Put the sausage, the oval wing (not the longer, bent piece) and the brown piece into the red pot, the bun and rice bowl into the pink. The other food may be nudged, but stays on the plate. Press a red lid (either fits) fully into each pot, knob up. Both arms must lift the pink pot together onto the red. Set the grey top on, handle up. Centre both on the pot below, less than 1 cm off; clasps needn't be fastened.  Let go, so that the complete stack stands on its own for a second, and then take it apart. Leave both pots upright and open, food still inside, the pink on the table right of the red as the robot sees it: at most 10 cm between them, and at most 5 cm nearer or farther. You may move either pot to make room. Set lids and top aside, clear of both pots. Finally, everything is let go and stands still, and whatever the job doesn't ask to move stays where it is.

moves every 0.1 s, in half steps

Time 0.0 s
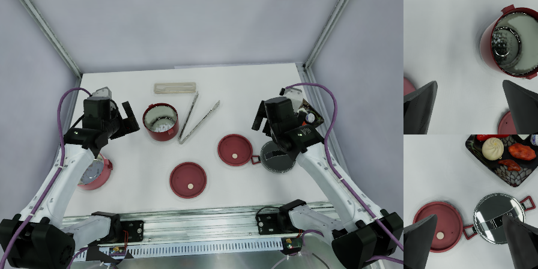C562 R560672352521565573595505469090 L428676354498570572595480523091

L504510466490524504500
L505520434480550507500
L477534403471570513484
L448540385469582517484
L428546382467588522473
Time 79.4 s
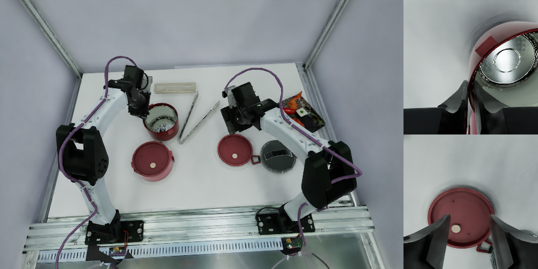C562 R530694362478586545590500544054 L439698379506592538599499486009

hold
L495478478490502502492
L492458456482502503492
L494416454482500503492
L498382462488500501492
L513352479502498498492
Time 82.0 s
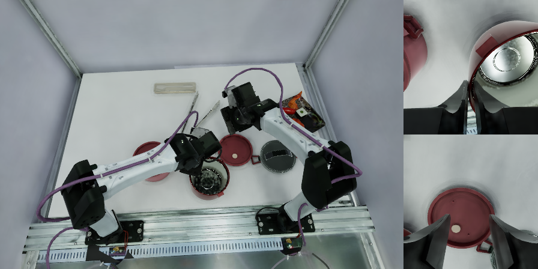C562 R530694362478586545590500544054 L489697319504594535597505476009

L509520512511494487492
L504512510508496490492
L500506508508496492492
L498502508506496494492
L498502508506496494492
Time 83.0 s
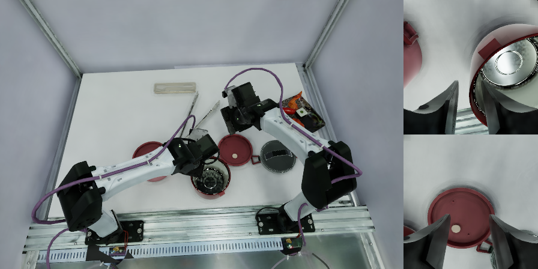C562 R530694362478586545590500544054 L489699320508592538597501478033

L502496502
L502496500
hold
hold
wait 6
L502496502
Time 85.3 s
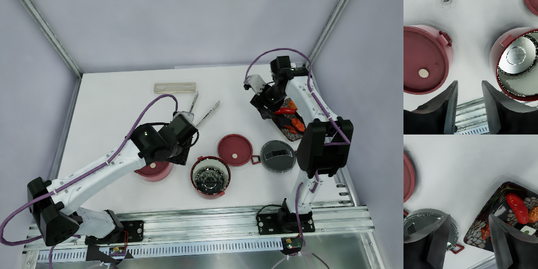C562 R565692379478595522552492585052 L474678326515587546596499470034

R625526564483390475494 L334488532522520495500
R617526572491400478500 L350498535522516495500
R599542559493424484500 L384506536518512497500
R586556544493446486500 L410512534514510497500
R552564509486464491500 L449518524510510498500
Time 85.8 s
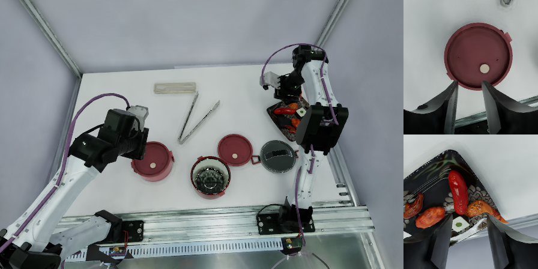C562 R588696397483597516508485599048 L444675332515582555596500473034

R527562487482476497500 L467528516504508498500
R507546480484484499500 L490524507504510498500
R495536480484490501500 L498516506504508496500
R495536478484494501500 L504510506504506496500
R495536478484496501500 L506506504504504496500
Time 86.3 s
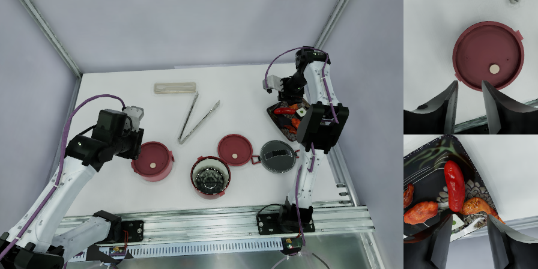C562 R591698398484598515501485599048 L441678333516582555595501470034

R495536478484496501500 L504508504504504496500
R495536476482498501500 L504508504504502496500
R495532480484498501500 L504508504
R495526484488498501500 L504504504
R494510490494498502500 L502500504
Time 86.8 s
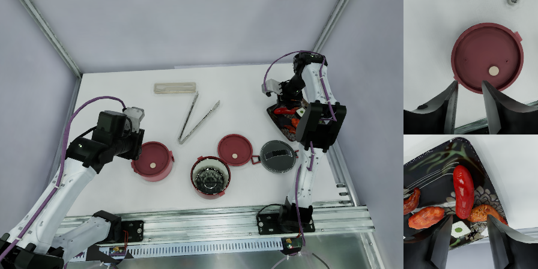C562 R590703395483598507501493600048 L441678333518581556595500469034

R496496498
R496492500
R496492502
R498492504
R498492504
R498492504
R498492504
R498492504
R498492504
R498492504
R498492504
R498492504
R498494504
R498494504
R498494504
R500494504
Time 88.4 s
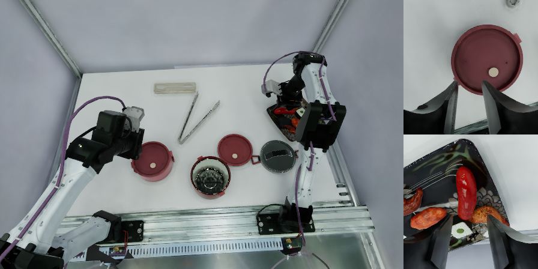C562 R590703395483598506500494600048 L441678334519581556595500469034

R500494502
R500496502
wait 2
R501512512506500500500
R503528522510500498500
R503548514508500500500
R502562504502500500500
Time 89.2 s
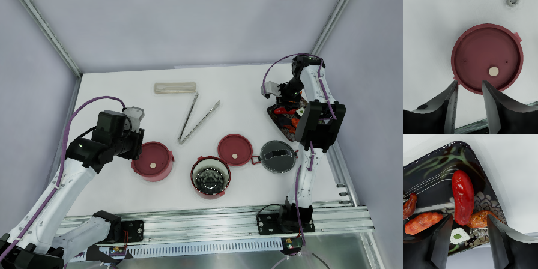C562 R590708395483598507500493600048 L441678334518581556595500469034

R500554498
R502542498502500500500
R502530500
R502518500
R502508502
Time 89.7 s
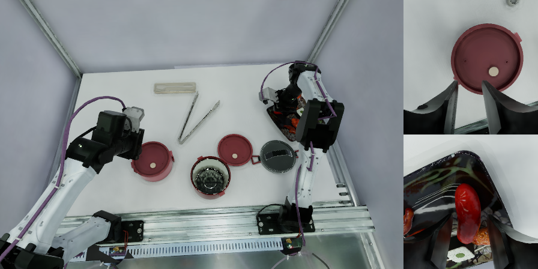C562 R590715394482598506500494600048 L441678334518581556595500469034

R502504500
hold
hold
hold
R500500496500500500460
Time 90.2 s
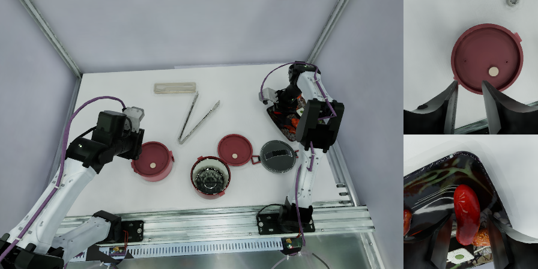C562 R590715395482598507500493600042 L441678334518581556595500469034

R500500496500500500460
R502500498498502500465
R502502498498502500472
R502500498498502500473
R502500500500500500473
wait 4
R499480488494502500490
R497458474488502501490
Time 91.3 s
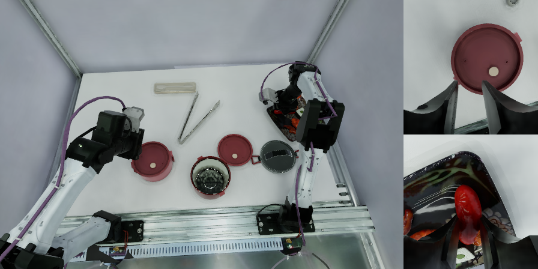C562 R590715394482598507500493600028 L441679334518581556595500469034

R499434486494502500490
R498420498500504500490
R485422489502506498490
R469426474504508500490
R439436439498508500490
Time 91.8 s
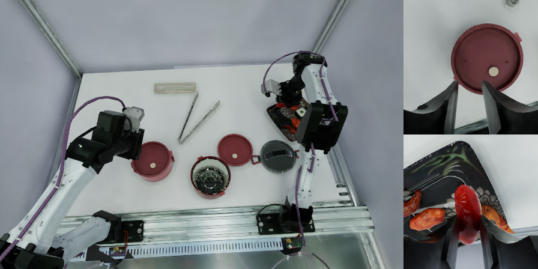C562 R589701394483598510501490599028 L441679334518581556595500469034

R412442412496508500490
R389452388492508500490
R380460380490508500490
R380468380492510498490
R384472380492512498490
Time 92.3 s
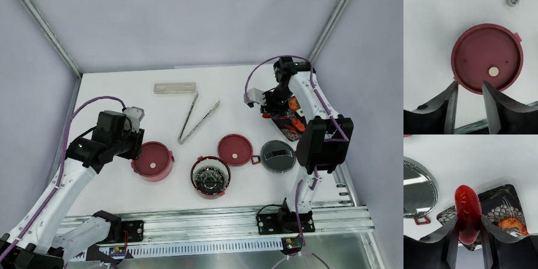C562 R566690370482598505500495600028 L441679334518581556595500469034

R386476380492514496490
R390474382492516496490
R392476383492516494490
R396478379490516492490
R396478377488518491490
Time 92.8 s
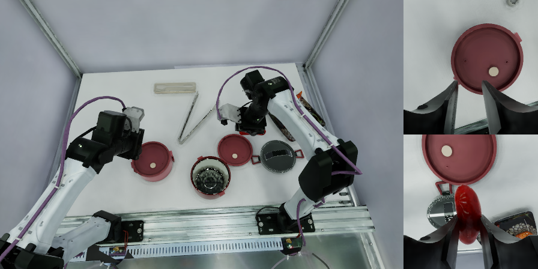C562 R540681348480598504500496600028 L441679334518581556595500469034

R398480377489518489490
R394484383492518492490
R389486388496518494490
R381496400500514498490
R372506412504510504490
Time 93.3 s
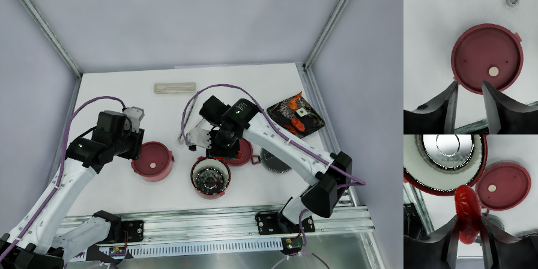C562 R516678323480598499497500600028 L441679334518581556595500469034

R395538435506508504490
R414570458506506502490
R449598487506510498490
R470610505504510494490
R479612519506510496490
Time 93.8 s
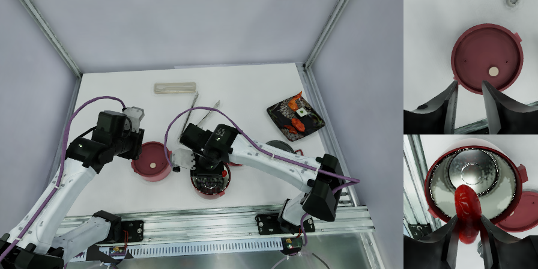C562 R506688312479598498496501600028 L441679334518581556595500469034

R479608523508508498490
R483610519506506496490
R489610515506504494490
R493602514504504494490
R498592510504504492490
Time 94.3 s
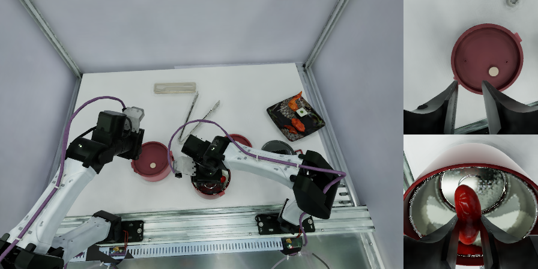C562 R506704312480598498498502600028 L441679334518581556595500469034

R498572510504504492490
R500560508504504492490
R500546508504502492515
R502538506504502492515
R502532506504502492514
